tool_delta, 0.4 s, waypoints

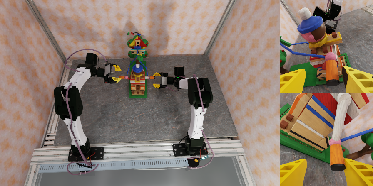R 106 879 642, -94 26 23, -1 -68 73, 55. L -125 751 590, 95 31 11, 1 30 -95, 54. Camera 956, 0 85 52, 100 0 0

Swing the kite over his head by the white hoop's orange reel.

R513518445498499496499 L502505452498498496501
